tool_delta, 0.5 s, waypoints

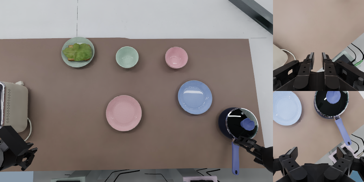R 404 558 -114, 0 100 2, 75 2 -66, 85. L -387 578 -109, -1 100 -1, 73 0 -69, 18. Camera 869, 1 98 18, 100 -1 0

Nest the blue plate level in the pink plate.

R502498502500500500500 L479498492497500497500
